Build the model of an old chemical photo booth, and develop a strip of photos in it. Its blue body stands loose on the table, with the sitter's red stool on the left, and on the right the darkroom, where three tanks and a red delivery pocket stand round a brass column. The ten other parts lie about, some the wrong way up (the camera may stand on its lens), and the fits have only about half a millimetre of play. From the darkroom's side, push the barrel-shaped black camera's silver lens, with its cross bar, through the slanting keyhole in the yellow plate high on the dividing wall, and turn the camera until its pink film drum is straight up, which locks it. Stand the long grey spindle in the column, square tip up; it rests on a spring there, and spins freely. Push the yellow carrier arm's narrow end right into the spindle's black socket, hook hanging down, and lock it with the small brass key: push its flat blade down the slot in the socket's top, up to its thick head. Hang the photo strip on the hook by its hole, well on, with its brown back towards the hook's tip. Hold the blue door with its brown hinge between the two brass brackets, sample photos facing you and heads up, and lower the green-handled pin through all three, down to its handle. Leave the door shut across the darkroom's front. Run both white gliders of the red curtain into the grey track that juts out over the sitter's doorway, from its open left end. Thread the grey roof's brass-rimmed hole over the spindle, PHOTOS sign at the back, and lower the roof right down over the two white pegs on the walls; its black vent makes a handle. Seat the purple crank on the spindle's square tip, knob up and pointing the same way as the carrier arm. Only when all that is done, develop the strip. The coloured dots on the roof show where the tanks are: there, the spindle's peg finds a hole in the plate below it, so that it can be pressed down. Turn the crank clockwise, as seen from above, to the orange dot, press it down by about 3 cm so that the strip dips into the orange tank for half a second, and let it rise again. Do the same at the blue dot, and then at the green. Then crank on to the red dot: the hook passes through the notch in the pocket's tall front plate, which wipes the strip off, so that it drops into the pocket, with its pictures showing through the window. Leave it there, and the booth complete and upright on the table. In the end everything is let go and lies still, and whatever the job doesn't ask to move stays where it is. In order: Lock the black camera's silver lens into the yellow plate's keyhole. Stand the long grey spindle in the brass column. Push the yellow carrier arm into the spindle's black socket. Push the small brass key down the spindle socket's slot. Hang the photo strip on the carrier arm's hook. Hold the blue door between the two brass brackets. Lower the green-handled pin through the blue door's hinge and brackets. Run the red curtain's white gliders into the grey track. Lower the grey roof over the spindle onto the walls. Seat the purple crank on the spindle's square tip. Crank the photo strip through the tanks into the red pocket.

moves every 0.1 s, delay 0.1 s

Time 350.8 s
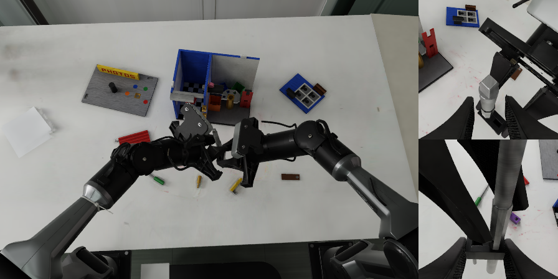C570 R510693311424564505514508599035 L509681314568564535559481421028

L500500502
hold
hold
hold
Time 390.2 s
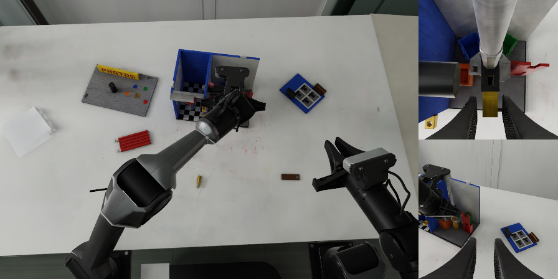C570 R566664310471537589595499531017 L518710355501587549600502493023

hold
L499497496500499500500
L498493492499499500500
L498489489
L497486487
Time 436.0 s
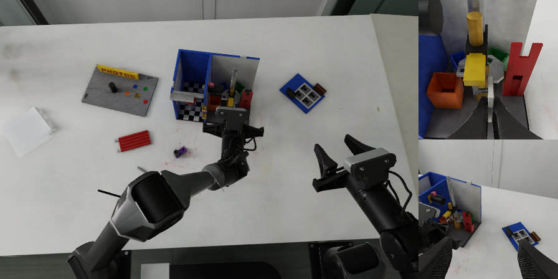C570 R566664310471537588595500531062 L520720354506547588600501492003

L497501500
L496501500
L498501500
hold
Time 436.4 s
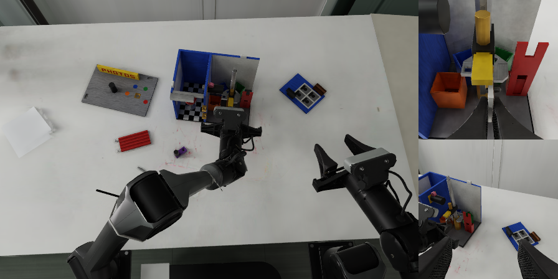C570 R566664310471537588595500531062 L519721354506547588600501492003

hold
hold
L500500500500500500514
L500500500500500500510
L500500500500500500506
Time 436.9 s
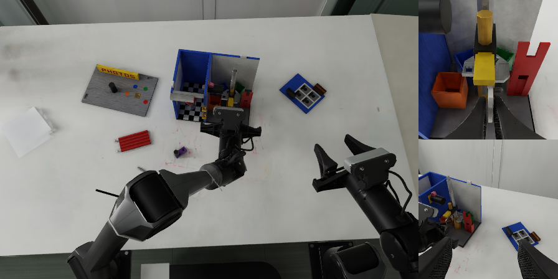C570 R566664310471537588595500531062 L518721354506547588600501492010

hold
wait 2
L499498496
L498496493
L497495489500499500500
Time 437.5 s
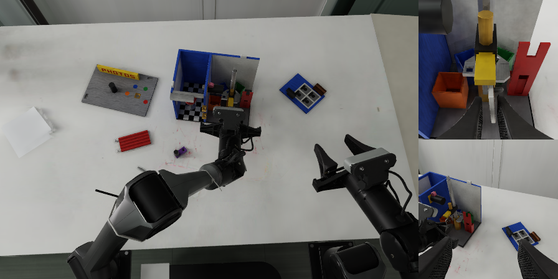C570 R566664310471537588595500531062 L518720353506547588600501492013

L496494487500498500500
L498495489
L497495490
L498495490
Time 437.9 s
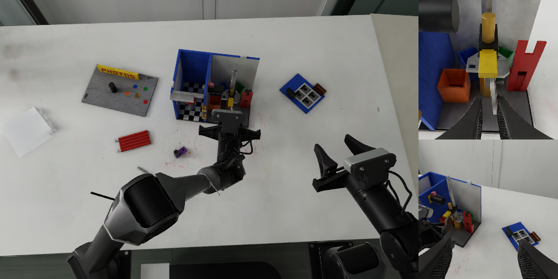C570 R566664310471537588595500531062 L517719351507548588600500492013

L498495489
L499495489
L498496490501500501500
L498496490
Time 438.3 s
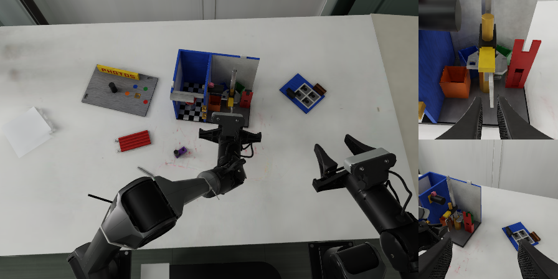C570 R566664310471537588595500531062 L518717348507548588600500493013

L498496492
L500496495
L500497497
L499499498
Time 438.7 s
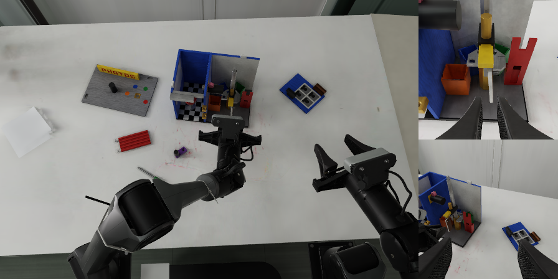C570 R566664310471537588595500531062 L518716346507547588600500492013

L499499498
L499499498
L499500498
hold
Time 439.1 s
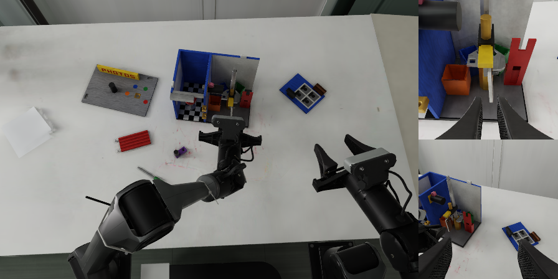C570 R566664310471537588595500531062 L518716346507547588600501492013

hold
hold
hold
R498502508497499497500 L497490496500503499500
R495505516493497493500 L495480493500506497500
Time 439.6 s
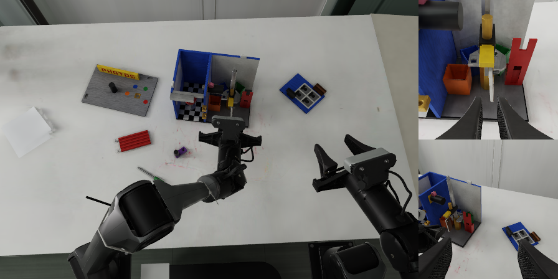C570 R566665310471537588595500531062 L517716345506547588600501493013

R494506526491496491491 L498467496501509493500
R495505531491495490491 L504460501502511490500
R496504532492495490495 L505460505502511488500
R497507534491495491492 L501459504502511489500
